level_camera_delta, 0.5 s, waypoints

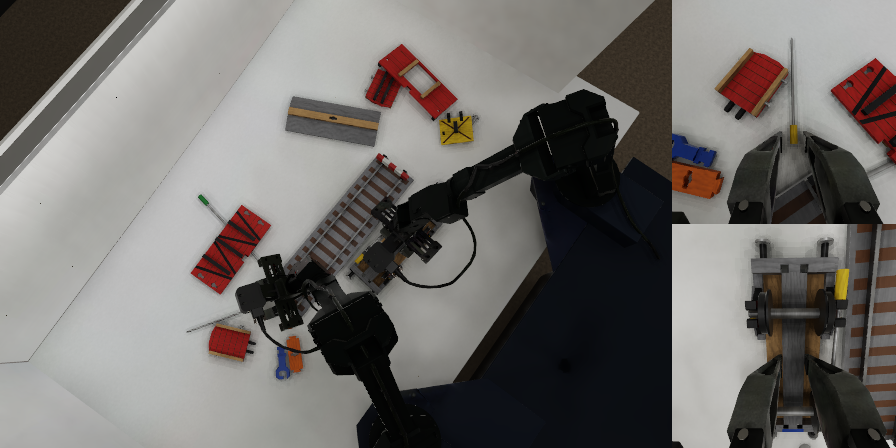R 126 1258 229, -12 98 -13, -73 0 69, 24. L -163 1266 101, -59 78 -22, -34 1 94, 23. Camera 1280, 0 98 21, 100 0 0

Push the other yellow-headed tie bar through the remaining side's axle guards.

R500500500500500500476 L499486501501500500477
